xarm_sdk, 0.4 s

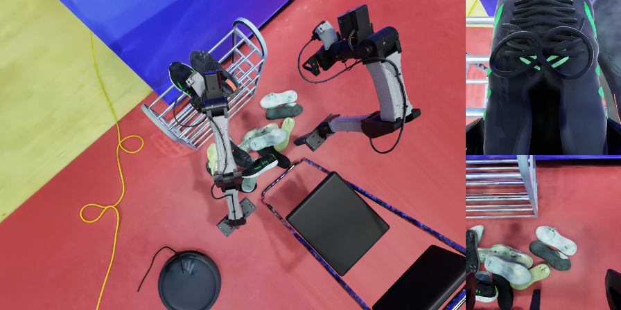R 276 -354 721, 48 0 -88, 0 -100 0, 98. L 509 31 611, 63 1 -78, 1 -100 0, 85. Camera 193 150 1432, 4 -4 -100, -70 -72 0
right.set_servo_cartesian([276.2, -353.6, 721.0, -179.7, -28.8, -0.1])
right.set_gripper_position(850)
left.set_servo_cartesian([509.1, 30.8, 610.9, 179.7, -38.9, 1.0])
left.set_gripper_position(739)

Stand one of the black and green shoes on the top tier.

right.set_servo_cartesian([276.3, -353.5, 721.2, -179.7, -28.8, -0.1])
left.set_servo_cartesian([519.8, 34.2, 605.3, 179.5, -39.2, 1.2])
left.set_gripper_position(438)
